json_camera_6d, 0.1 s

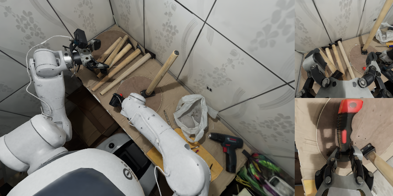R -78 45 829, -10 4 99, 42 -90 7, 36. L -197 -207 667, 90 -26 35, 36 90 -26, 120. Camera 840, 0 -29 -96
{"right": {"position": [-0.078, 0.045, 0.829], "rotation": [-0.901, -0.426, -0.076, 0.421, -0.904, 0.074], "gripper": 0.036}, "left": {"position": [-0.197, -0.207, 0.667], "rotation": [0.245, -0.359, -0.901, 0.363, 0.895, -0.258], "gripper": 0.120}}

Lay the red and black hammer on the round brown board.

{"right": {"position": [-0.077, 0.043, 0.828], "rotation": [-0.902, -0.424, -0.075, 0.420, -0.905, 0.068], "gripper": 0.000}, "left": {"position": [-0.197, -0.207, 0.667], "rotation": [0.245, -0.359, -0.901, 0.363, 0.895, -0.258], "gripper": 0.120}}
